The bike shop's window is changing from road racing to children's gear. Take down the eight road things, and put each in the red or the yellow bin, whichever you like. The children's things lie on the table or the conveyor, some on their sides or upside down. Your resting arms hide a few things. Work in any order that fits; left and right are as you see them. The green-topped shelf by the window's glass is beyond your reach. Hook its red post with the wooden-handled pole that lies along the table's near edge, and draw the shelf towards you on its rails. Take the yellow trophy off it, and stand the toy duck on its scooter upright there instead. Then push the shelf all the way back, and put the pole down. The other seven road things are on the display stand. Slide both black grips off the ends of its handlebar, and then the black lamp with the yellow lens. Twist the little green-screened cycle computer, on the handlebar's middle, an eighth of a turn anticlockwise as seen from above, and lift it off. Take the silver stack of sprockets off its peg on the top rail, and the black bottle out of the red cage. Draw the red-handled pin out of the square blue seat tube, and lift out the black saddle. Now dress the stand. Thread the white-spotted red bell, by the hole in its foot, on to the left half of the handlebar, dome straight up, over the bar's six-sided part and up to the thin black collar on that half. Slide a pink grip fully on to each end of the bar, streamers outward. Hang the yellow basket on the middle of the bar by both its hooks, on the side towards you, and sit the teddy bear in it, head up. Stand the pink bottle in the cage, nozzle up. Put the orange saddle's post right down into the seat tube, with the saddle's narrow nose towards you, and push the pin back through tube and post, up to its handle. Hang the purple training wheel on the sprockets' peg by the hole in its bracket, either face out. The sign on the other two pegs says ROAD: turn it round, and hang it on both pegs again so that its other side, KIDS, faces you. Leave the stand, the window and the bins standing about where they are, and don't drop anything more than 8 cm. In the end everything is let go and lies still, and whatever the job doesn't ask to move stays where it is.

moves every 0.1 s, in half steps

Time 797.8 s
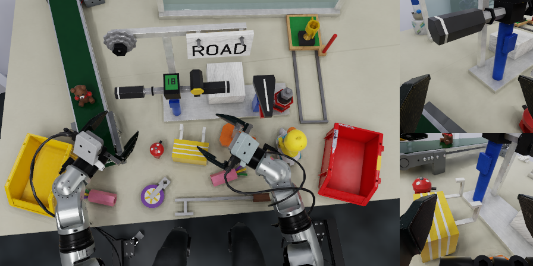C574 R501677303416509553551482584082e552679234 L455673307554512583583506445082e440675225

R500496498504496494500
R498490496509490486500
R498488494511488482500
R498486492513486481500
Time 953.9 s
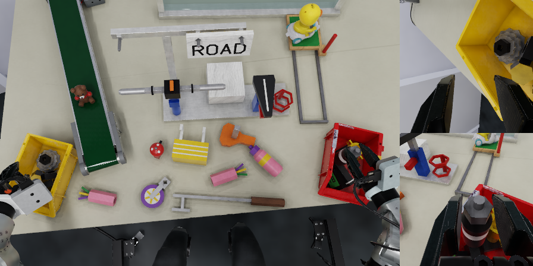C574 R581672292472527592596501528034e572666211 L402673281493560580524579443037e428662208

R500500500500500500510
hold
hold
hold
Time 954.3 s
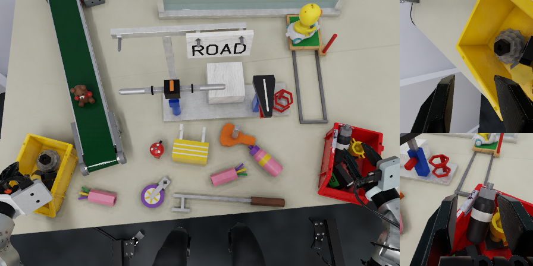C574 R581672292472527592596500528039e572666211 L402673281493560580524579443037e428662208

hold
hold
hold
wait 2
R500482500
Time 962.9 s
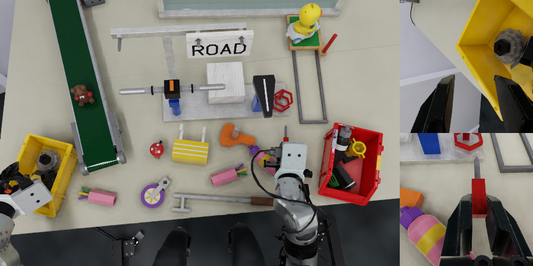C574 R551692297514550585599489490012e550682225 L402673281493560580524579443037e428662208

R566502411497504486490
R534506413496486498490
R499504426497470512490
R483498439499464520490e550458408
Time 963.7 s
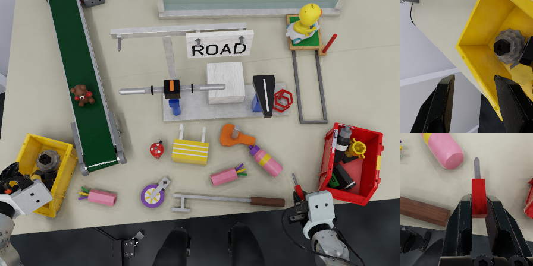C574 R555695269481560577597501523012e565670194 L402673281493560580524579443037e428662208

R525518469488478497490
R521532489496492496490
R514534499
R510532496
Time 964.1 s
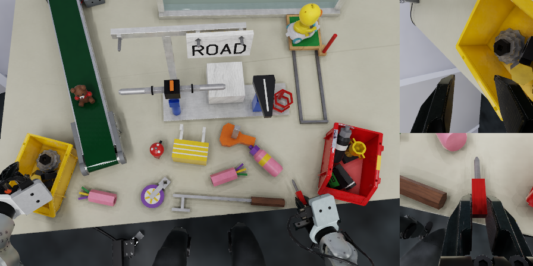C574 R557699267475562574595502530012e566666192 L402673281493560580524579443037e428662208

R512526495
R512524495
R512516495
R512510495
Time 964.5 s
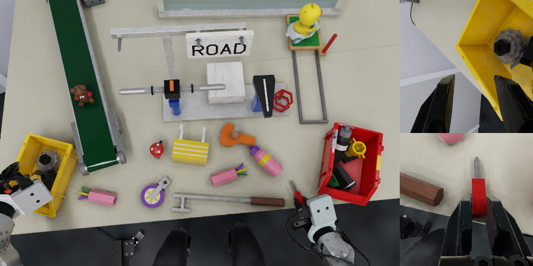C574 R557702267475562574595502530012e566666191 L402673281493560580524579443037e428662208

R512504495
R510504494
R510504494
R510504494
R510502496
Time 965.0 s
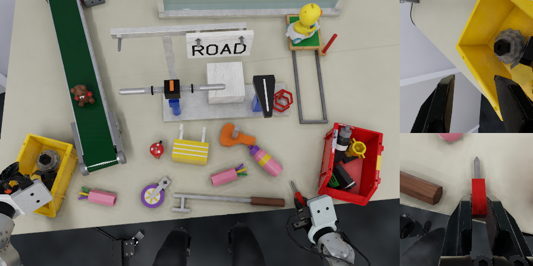C574 R557702267476562574595501530012e566666191 L402673281493560580524579443037e428662208

R508502496
R506502498
R504502498
hold
R500500498
hold
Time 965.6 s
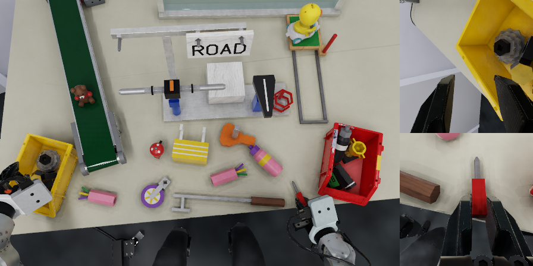C574 R558702267477563574596501530012e566666191 L402673281493560580524579443037e428662208

hold
hold
R496500498500500502514
R496500500500500502514
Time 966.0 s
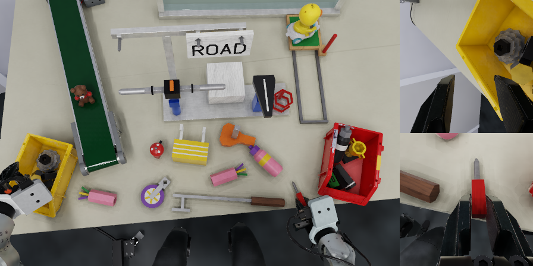C574 R558702266477563574596500529018e566666191 L402673281493560580524579443037e428662208

R496500500500500502512
R496500500
hold
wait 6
R498480500
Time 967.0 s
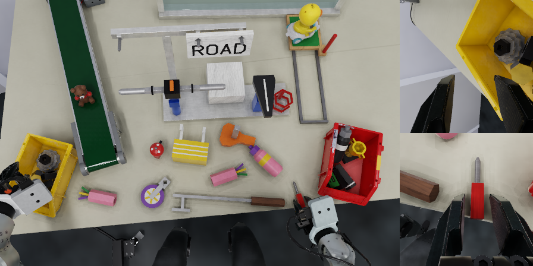C574 R558702266477563574596501529025e566666191 L402673281493560580524579443037e428662208

R498460498
R496446506506498502500
R493444514510498502500
R483454523516496507500
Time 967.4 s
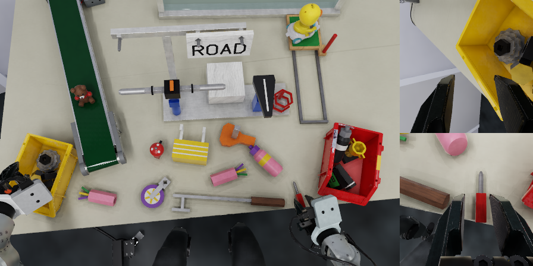C574 R556695267474561575595503530025e566666192 L402673281493560580524579443037e428662208

R477458529520496509500
R468460541525496513500
R462456550529496515500
R453456572533500518524e494532544
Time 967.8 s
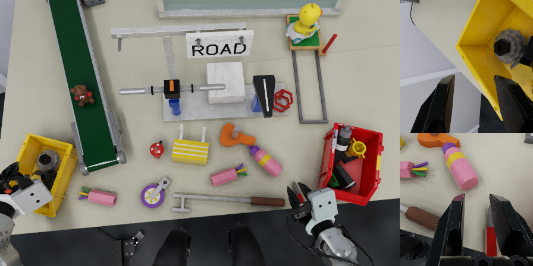C574 R550688275469546583594506532030e565670196 L402673281493560580524579443037e428662208

R450458586535504518524e489538560
R447462604535512514534
R449466614534518510523
R457466616530524499512
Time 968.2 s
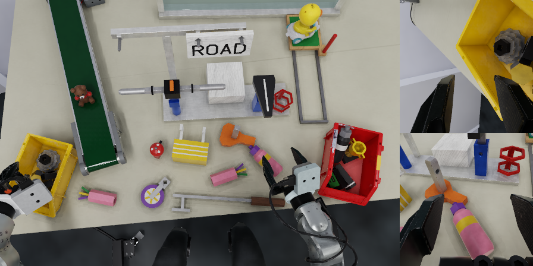C574 R541680294471524593596509527068e560678211 L402673281493560580524579443037e428662208

R461468614524528493500
R473468601516530491500
R482472589512528491500
R493480570506524490500
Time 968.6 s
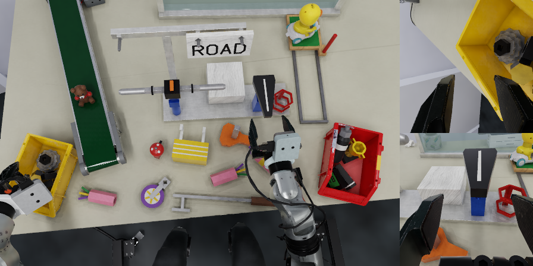C574 R535675311488515598599504512068e552681228 L402673281493560580524579443037e428662208

R497482560506518492500
R500484536504512494500
R501488516504506496500
R500488506
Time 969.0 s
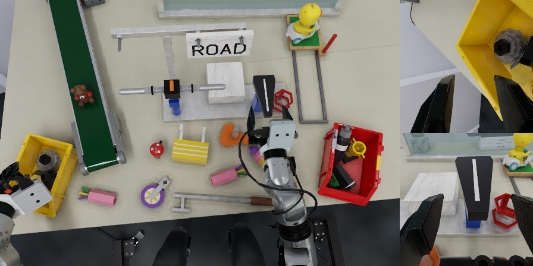C574 R536674316495515599600501505068e550680234 L402673281493560580524579443037e428662208

R496486504
R496486504
R496484504506498498500
R496486504
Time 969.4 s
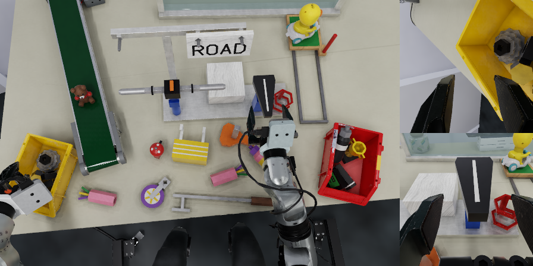C574 R536674317495515599600501505068e549680234 L402673281493560580524579443037e428662208

R496488502
R498492502
R500496502
hold
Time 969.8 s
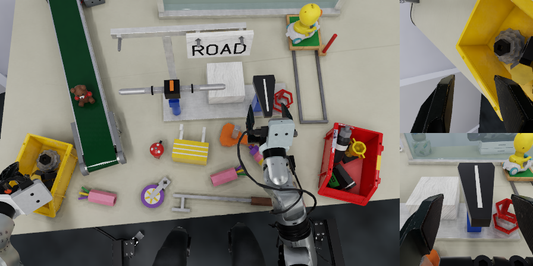C574 R535673317494513599600500506068e549680234 L402673281493560580524579443037e428662208

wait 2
R501502514
R501504528
R503506524
R503508522
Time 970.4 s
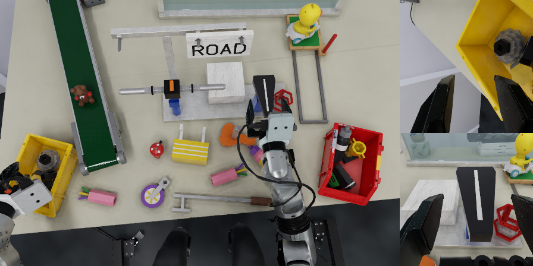C574 R535673321494513599600500506068e549679237 L402673281493560580524579443037e428662208

R501506520
R501504522
R499504514
R499502512
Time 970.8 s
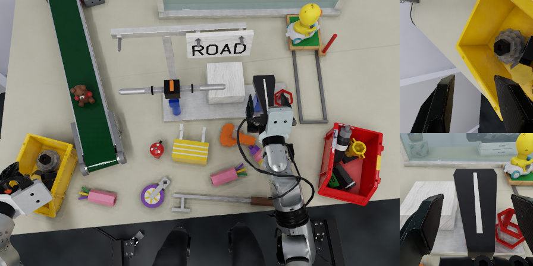C574 R536674324495513599600500506068e548678239 L402673281493560580524579443037e428662208

R497502514
R497502516
R497502518
R497502512500500502466
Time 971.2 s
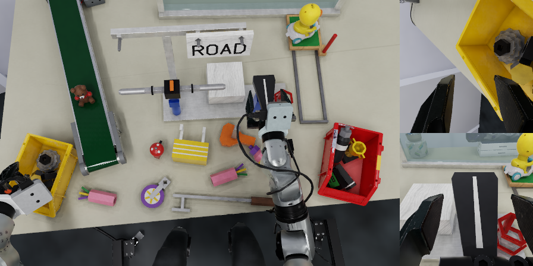C574 R536674326495513599600500505062e548677241 L402673281493560580524579443037e428662208

R498502506500500502466
R496502500500500502479
R498500500500502502491
R498500500500502500491
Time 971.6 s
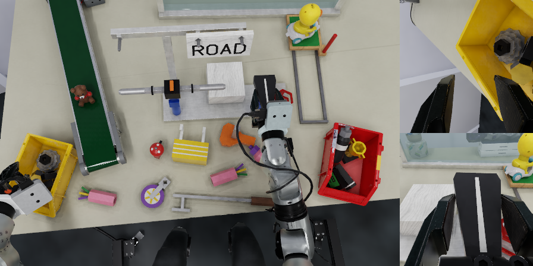C574 R535674327495513599600500505044e548677241 L402673281493560580524579443037e428662208

R496500500500500500491
hold
hold
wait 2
R498492500
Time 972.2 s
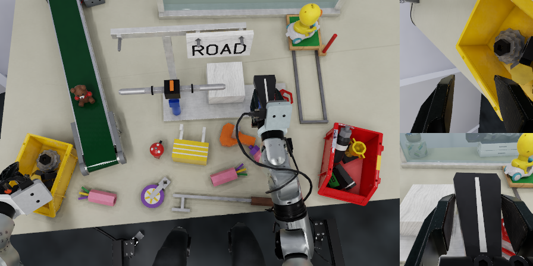C574 R535674327495513599600500505044e547676241 L402673281493560580524579443037e428662208

R498486500
R498474500
R502462500
R502452500
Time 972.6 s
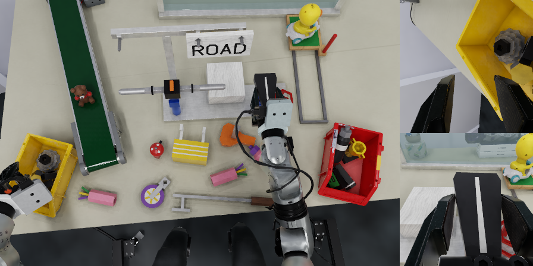C574 R535671327496514599600499504044e547675243 L402673281493560580524579443037e428662208

R502444500
R502444500
R502446498
R502464498
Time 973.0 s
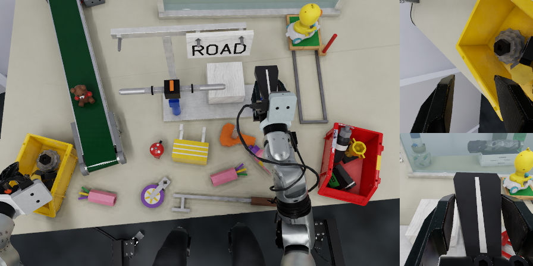C574 R534662327494513599600500506044e547673246 L402673281493560580524579443037e428662208

R508482498
R510494500
R508492500
R508492500
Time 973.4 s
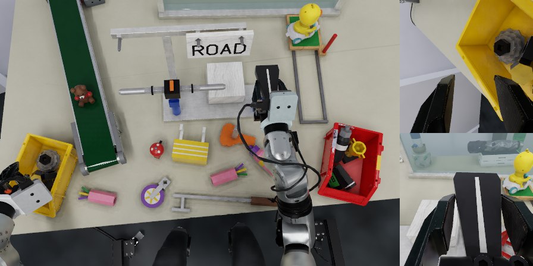C574 R535661327494514599600500506044e547672247 L402673281493560580524579443037e428662208

R508492500
R504494502
R502496502
hold
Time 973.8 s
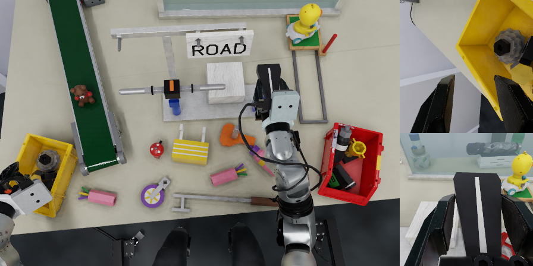C574 R535660327495513599600500505044e548672247 L402673281493560580524579443037e428662208

hold
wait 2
R506496500502492496490
R512492499506482490490
R518490497509476484490
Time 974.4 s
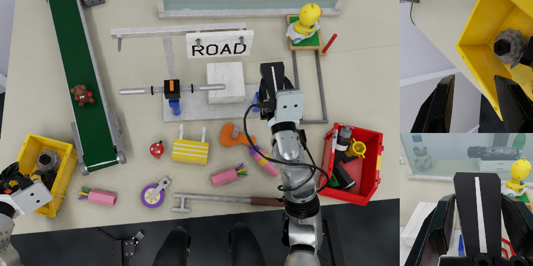C574 R537659327490511599599495511044e552670246 L402673281493560580524579443037e428662208

R516492497507472480490
R514494493505468478490
R518496491505468476490
R523498485503466472490
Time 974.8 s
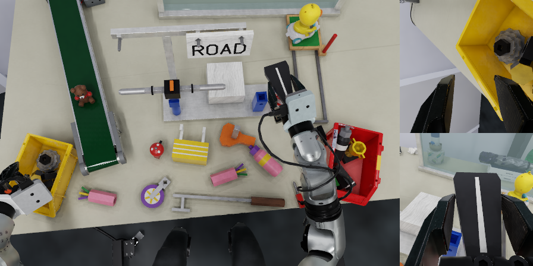C574 R540658325472510595594482530044e561666242 L402673281493560580524579443037e428662208

R525500483501462468490
R535500476500460460490
R540502468500458456490
R544502460498458452490
